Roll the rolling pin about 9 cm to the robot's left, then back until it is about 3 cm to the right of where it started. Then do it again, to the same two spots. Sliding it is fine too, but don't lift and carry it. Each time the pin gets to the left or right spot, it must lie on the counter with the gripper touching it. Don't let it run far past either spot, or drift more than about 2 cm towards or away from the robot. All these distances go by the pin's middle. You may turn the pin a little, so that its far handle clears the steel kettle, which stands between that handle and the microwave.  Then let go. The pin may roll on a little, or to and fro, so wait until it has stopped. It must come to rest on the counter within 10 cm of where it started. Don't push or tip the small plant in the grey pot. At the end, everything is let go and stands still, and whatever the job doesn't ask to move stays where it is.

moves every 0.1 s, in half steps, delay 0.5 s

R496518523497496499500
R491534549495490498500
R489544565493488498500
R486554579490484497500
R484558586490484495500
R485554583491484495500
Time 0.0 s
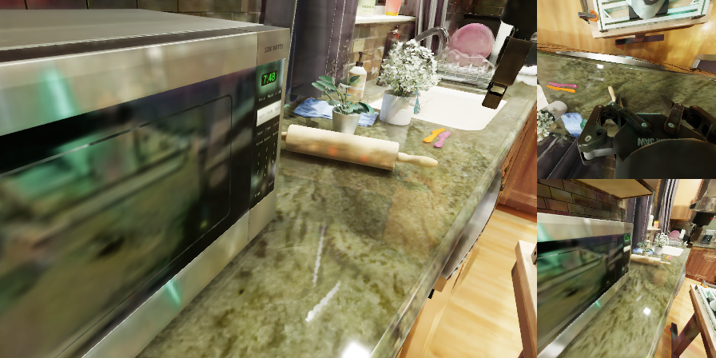C527 R592535398497599514448511415089e696467327

R484554586493484494500
R484552590493482494500
R485546588493484494500
R484550590493484494500
R483550588493484494500
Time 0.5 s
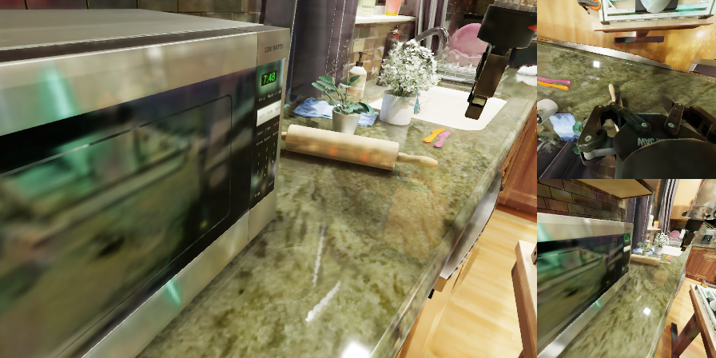C527 R590546410497600507456505410089e688460335

R482550585493484494500
R483536565496486495500
R481530555497490497500
R480524547497494499500
R482520542
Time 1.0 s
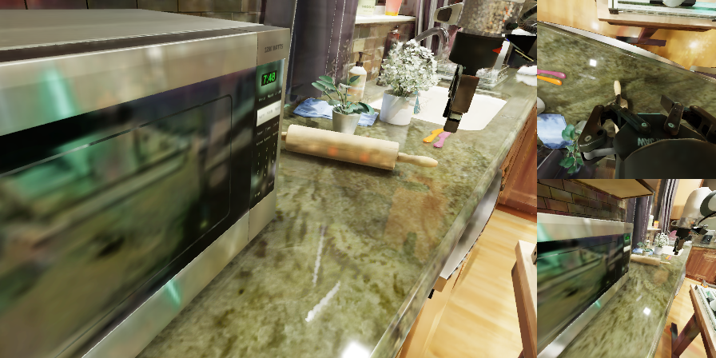C527 R589556422498600502464501407089e677453345

R483518539
R483516533
R483512528
R482510526
R484510526
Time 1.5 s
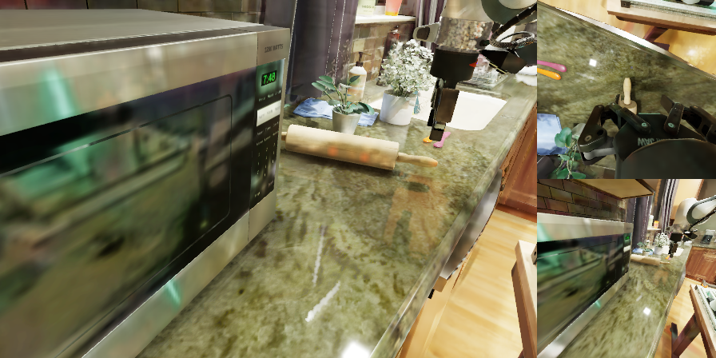C527 R588562430501600501468501405089e667450352

R484510526
R485506523
R487502520
R487498516
R486496514
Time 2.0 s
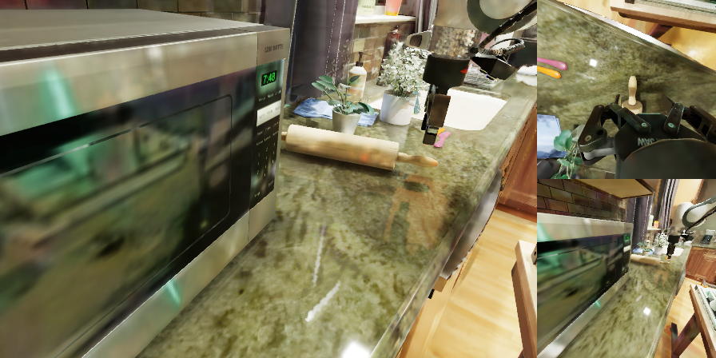C527 R587565433501600500468501405089e663450355

R487496511
R487496511
R489496511
R494498507
R497500503
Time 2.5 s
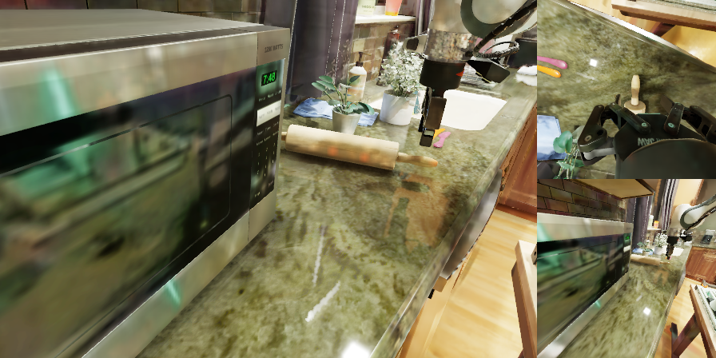C527 R587567435502600500468501405089e661449357

hold
hold
hold
hold
R494522502500500500474
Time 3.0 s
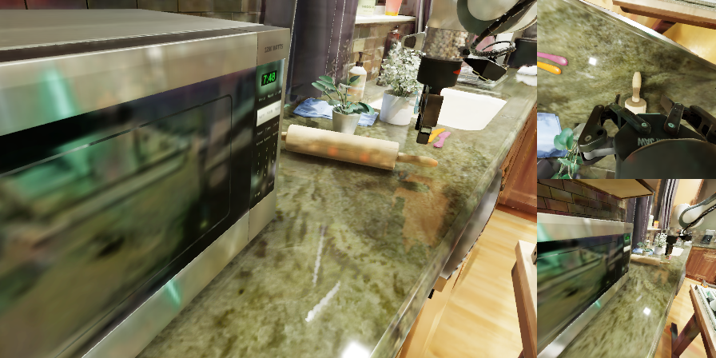C527 R586566436500600500469500405089e660449358

R489538504500500500474
R487552505500500500476
R491546504499500498485
R496542500499500498469
R499536498500500500474
R501532497500500500476
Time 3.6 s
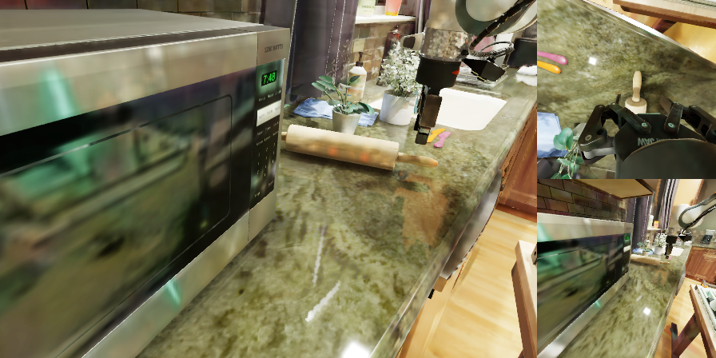C527 R585567437500600500469500405077e658449359

R503528497500500500485
R504528494500500500495
R503526492
R503526492
R503526490
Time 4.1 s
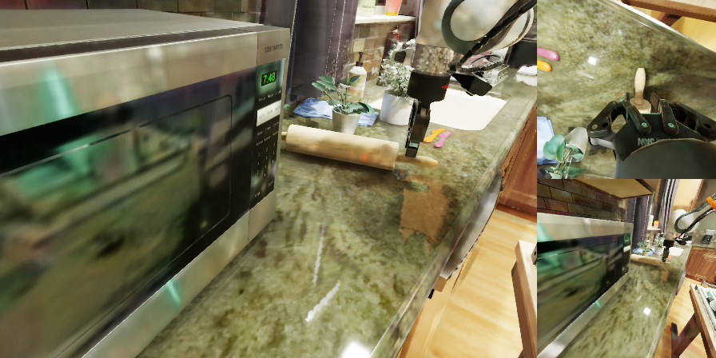C527 R583575438500600500469500405042e653449362

R503520490
R505514490
R505508491
R505506491
R505504491
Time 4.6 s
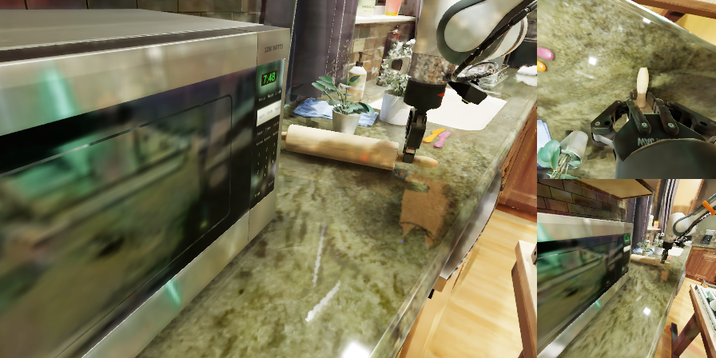C527 R583579439501600500469500405036e650450363

R505504490
R505504490
R503502492
R502500495
R500496496
R501494497
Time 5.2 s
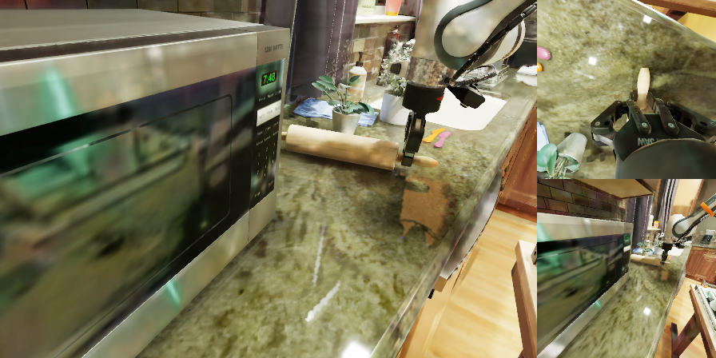C527 R583580439501600500469500405036e649450364

R499494498
R499496498
hold
hold
R502500499500500500464
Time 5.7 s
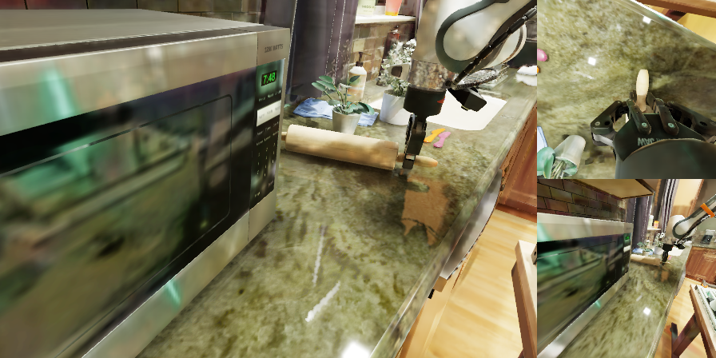C527 R583581438501600500469500405036e649450364

R502500499500500500464
R500500500500500500466
R500500500500500500475
R501500502500500500481
R501500502500500500481
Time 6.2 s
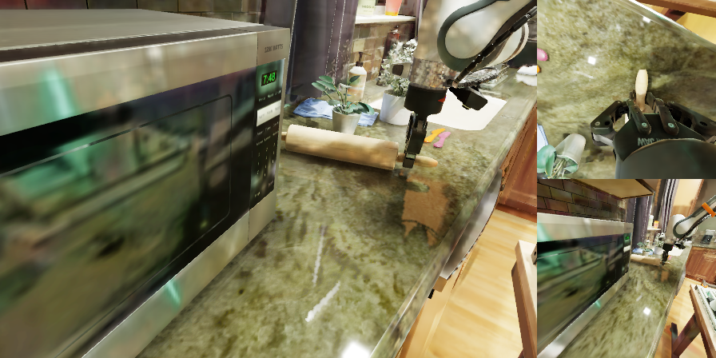C527 R583580438500600500469500405035e650450364

R501500502500500500481
hold
hold
hold
hold
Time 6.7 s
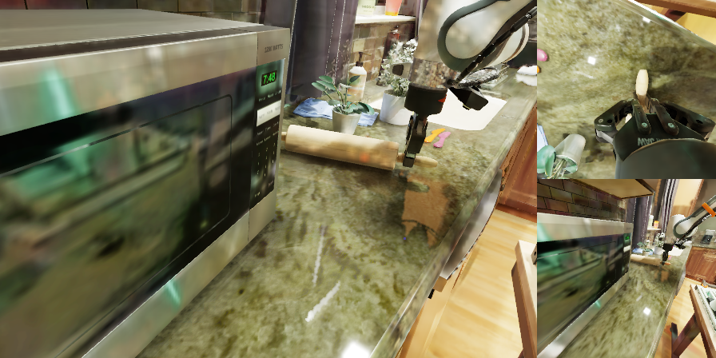C527 R583580437500600500469500405020e650450363

R499494496499500498490
R497486493499502496490
R493486481499504496490
R491486471499506496490
R483486451499512496490
R476488434499516496490
R473488425500518496490
R471490421500520496490
R474490422500520496490
R474492424500520496490
R478494427500520496490
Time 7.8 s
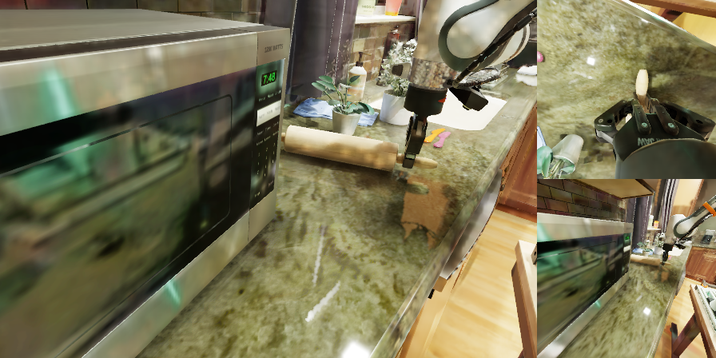C527 R581580433500600499466499406020e651449362

R478494429501520497490
R481496436501518497490
R484496442501518497490
R488498453501516497490
R491498461499514498490
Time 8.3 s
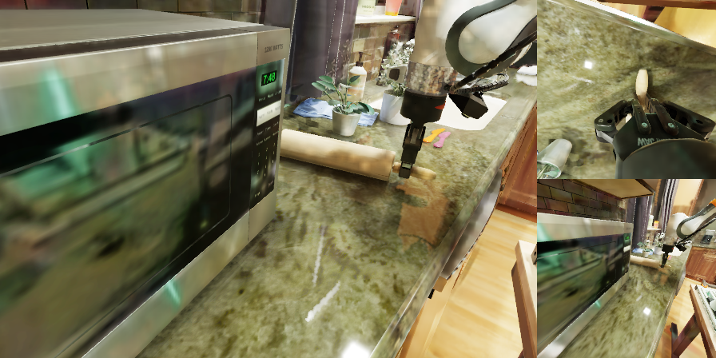C527 R575580419500600499457499410020e653449359

R495498472499510498490
R498498479499508498490
R505498496501508497490
R510498509501506497490
R519498531501506497490
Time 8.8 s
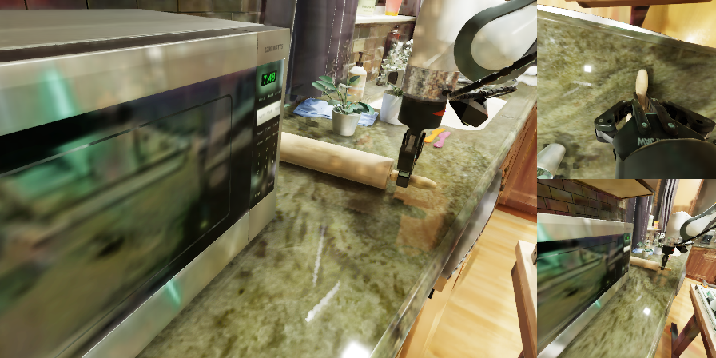C527 R572580411501600499451500413020e654449357

R530498555501506497490
R538498573
R538496586
R535496589
R530496593
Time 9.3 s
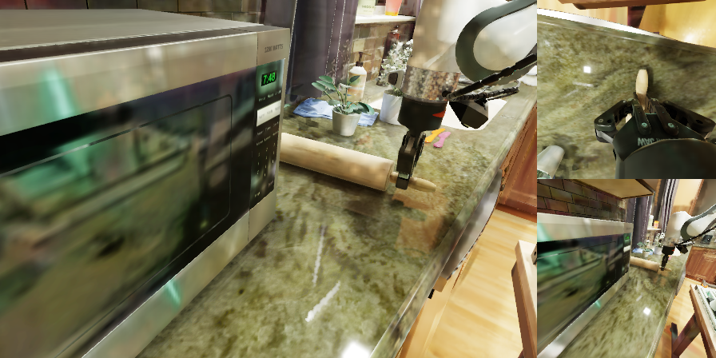C527 R572580410501600499450499413020e654449357

R525496591504496494490
R522496588504496494490
R517496581504496494490
R514496574504498494490
R510496563502498495490
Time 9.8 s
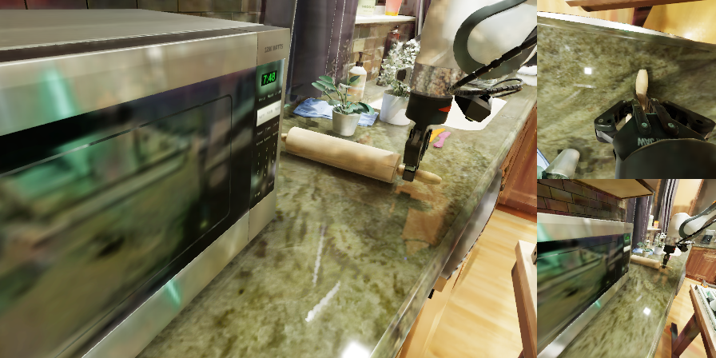C527 R580580423499600498448498415020e654449359

R508496553502498495490
R504496542502498495490
R501496534
R493492516
R487488501
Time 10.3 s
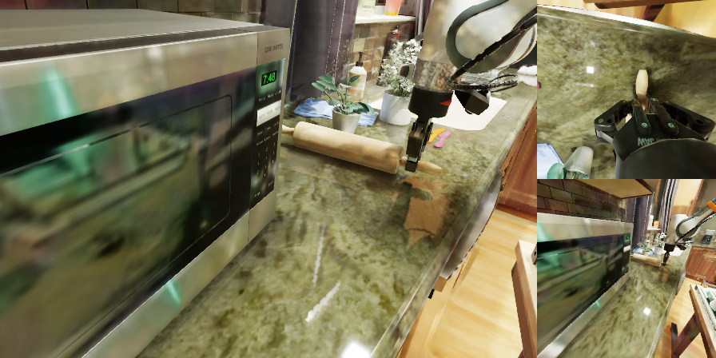C527 R584580433499600498449498414020e652449361

R479488478
R470488456
R464488437500504496490
R463490422500504496490
R465490417500506496490
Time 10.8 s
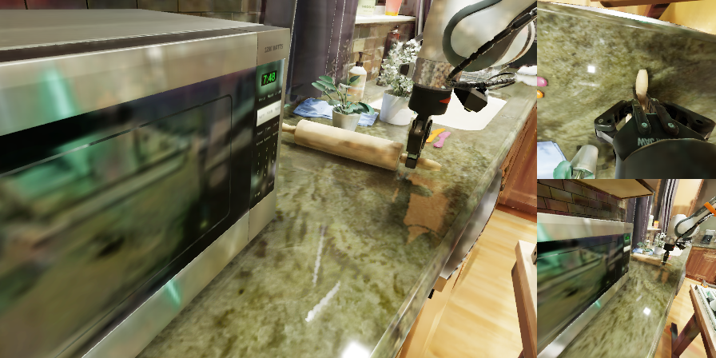C527 R584580435499600499449498414020e651449362

R469492416500506496490
R476494422500506496490
R480496426500506496490
R485496435500506496490
R488498442501506497490
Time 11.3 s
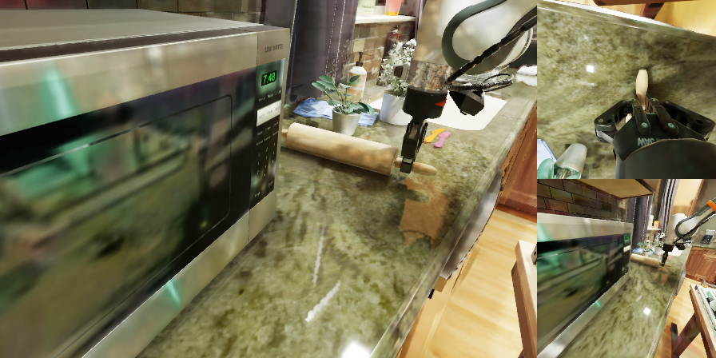C527 R577580424500600499451499413020e652449360

R492498452501506497490
R494498462501506497490
R495496472501506497490
R498496479501506497490
R505496496499506498490
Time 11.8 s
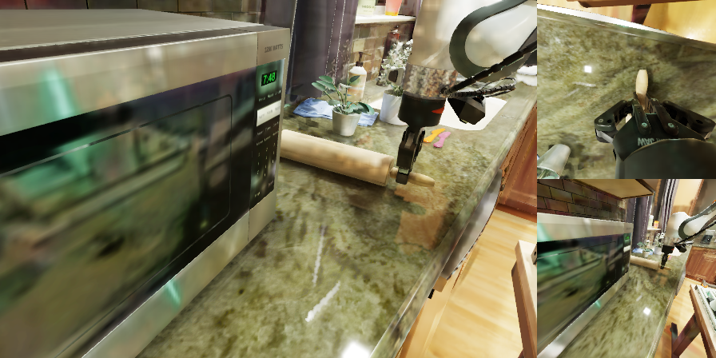C527 R572580414501600499451499413020e653449358

R510496509499506498490
R521496531499506498490
R530496548
R536496563
R537496571
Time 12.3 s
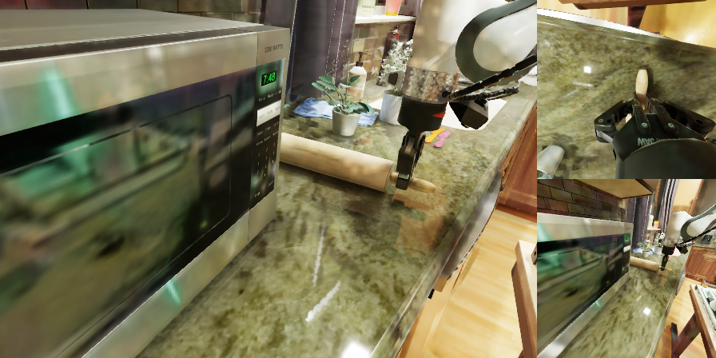C527 R571580410501600499451500413020e654449357

R534496575
R531496578
R526496578502498495490
R520496574504498494490
R516496567504498494490
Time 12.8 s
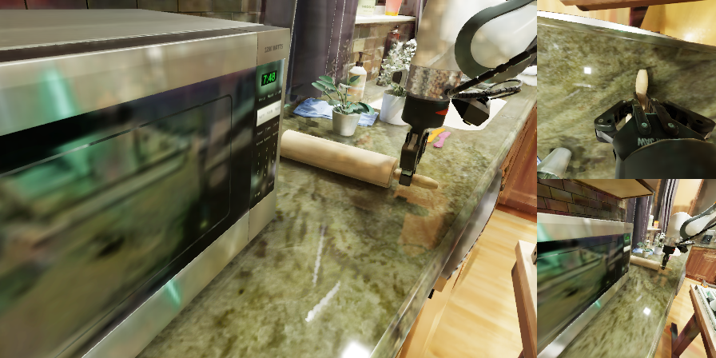C527 R576580416500600498448498414020e655449358

R508496553504498494490
R506496547504498494490
R506498543504498494490
R506498543504498494490
R508498542504498494490
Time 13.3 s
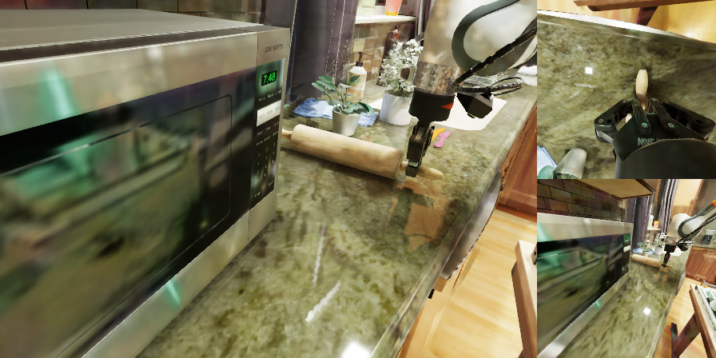C527 R582580426499600498448498415020e654449359

R509498544502498495490
R509498544502498495490
R506498543502498495490
R503498535502500495490
R498498529502500495490
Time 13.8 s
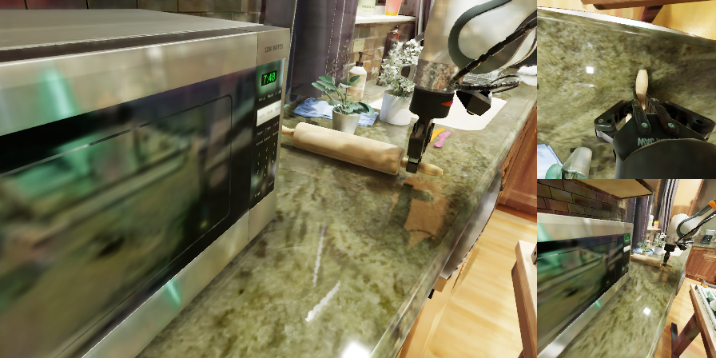C527 R583580430499600498449498414020e653449360

R496498523502500495490
R497498520502500495490
R497498520502500495490
R498498518502500495490
R499498513
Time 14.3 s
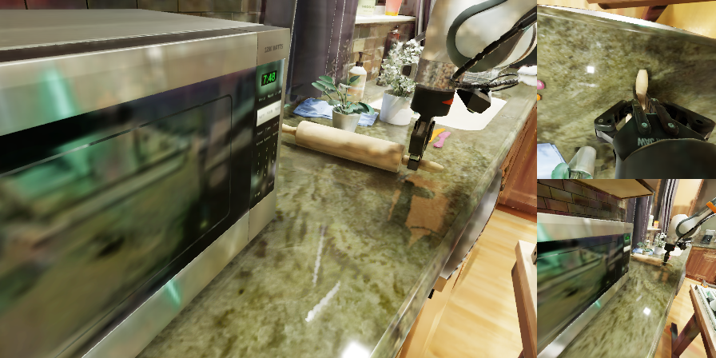C527 R585580433499600498449498414020e652449361

R500498506
hold
R503498497
R504498494
R504500494
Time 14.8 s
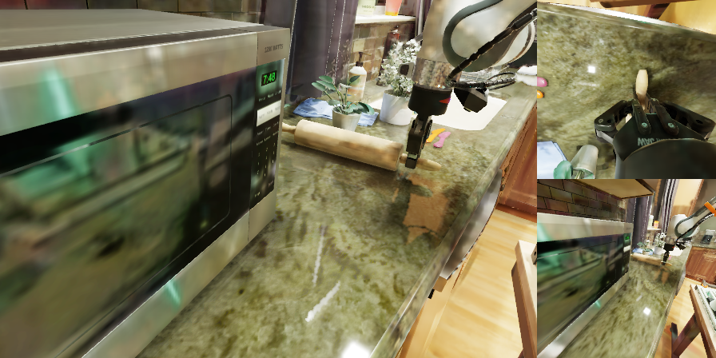C527 R584580436500600499449499414020e651449362

R504500494
R504500494
R504500494
R504500494
R504500494
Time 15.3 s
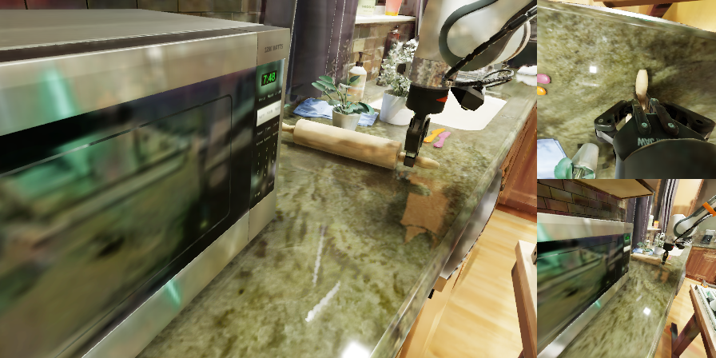C527 R584580437501600500450500413020e650450363

R503500497
R503500497
R503500497
R503498497
R501498497500500500521
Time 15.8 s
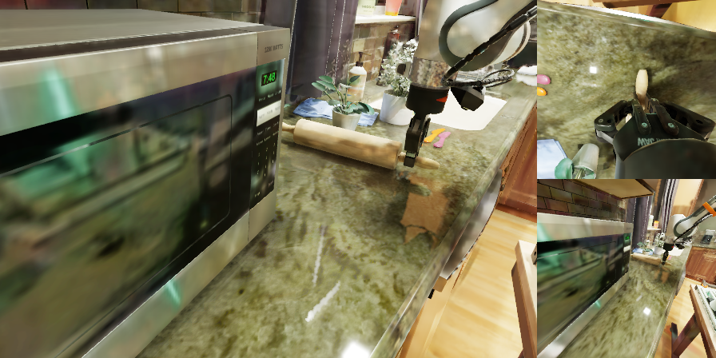C527 R584580436501600499449500414020e650450363

R501498497500500500521
R501500497500500500521
R498500501501500502514
R498502501501500502505
hold
hold
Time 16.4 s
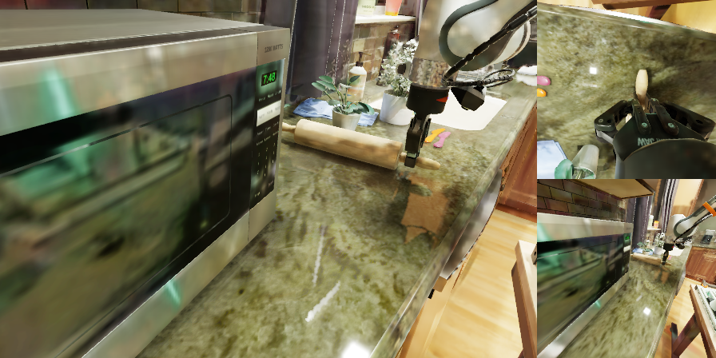C527 R585580436502600499449500414027e650450363

hold
hold
R496502501
R496500501
R496500501
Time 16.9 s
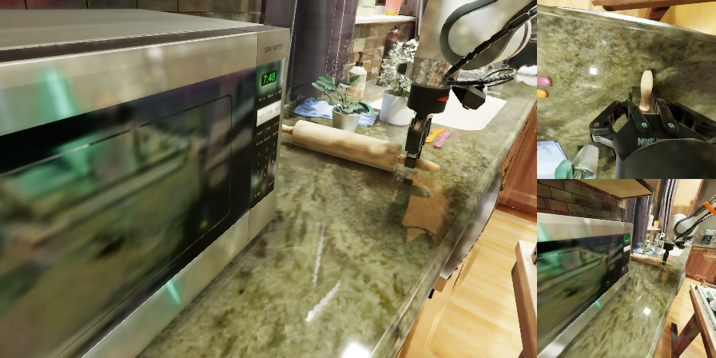C527 R585580436502600499449500414041e650449362

R496476501501500502525
R496450501501500502525
R502410499501500502540
R510376494499500498537
R520362490499500496529
R527362487499500496520
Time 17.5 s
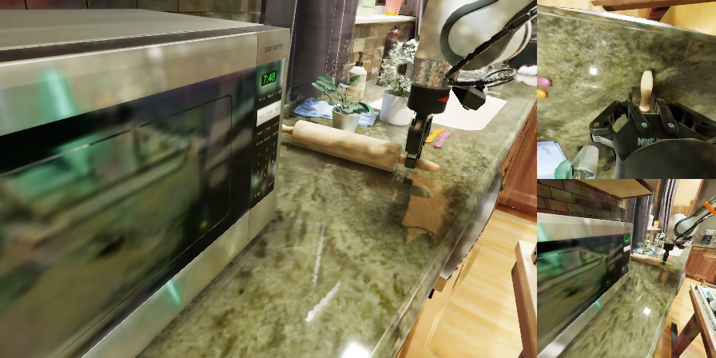C527 R585579436502600499449500414047e653449361

R523404489499500496511
R518444491
R511476496500500494500
R507494497499500492500
R506500498499500492500
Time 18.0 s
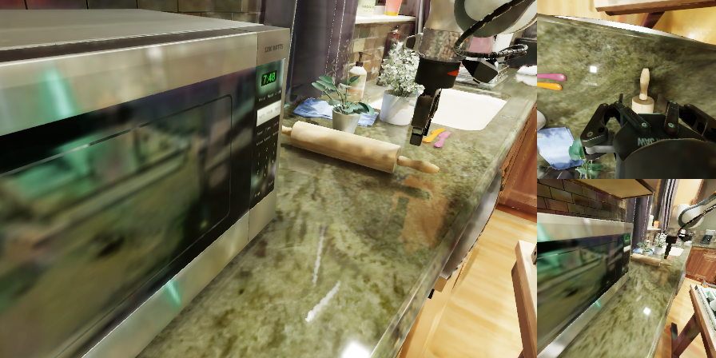C527 R585562435500600499449499414086e660449356

R506500500497500493500
R504498500498500494500
R502498506
R498498507
R497498508
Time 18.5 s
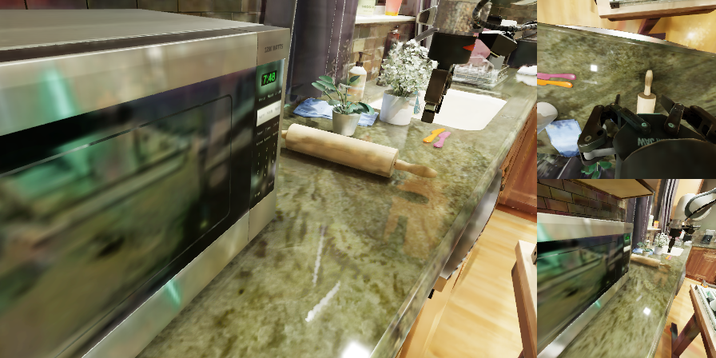C527 R587555434499600500450500414089e667450352

R498498505
hold
hold
hold
hold
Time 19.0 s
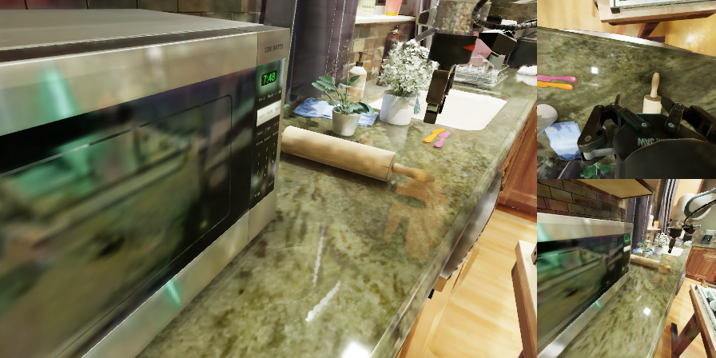C527 R588555434501600499449500414089e666450352

hold
hold
hold
hold
hold
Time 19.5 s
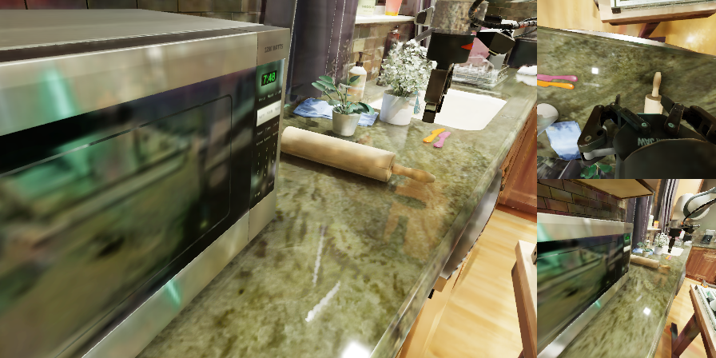C527 R588555434502600499449500414089e665450352

hold
hold
hold
hold
hold
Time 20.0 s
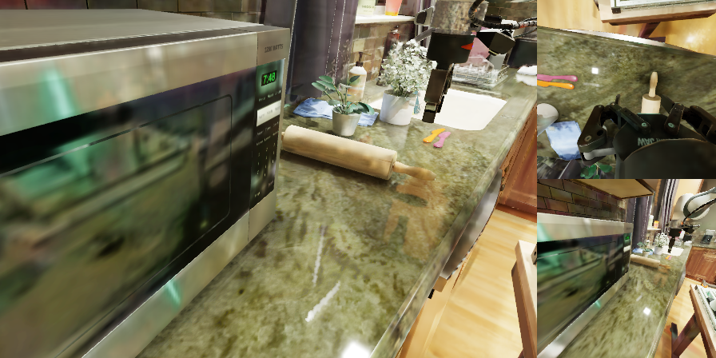C527 R588555434502600499449500414089e665450352

hold
hold
hold
hold
hold
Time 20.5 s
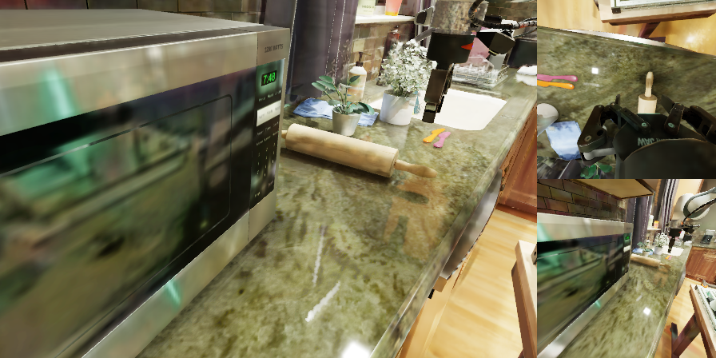C527 R588555434502600499449500414089e665450352

hold
hold
hold
hold
hold
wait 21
done
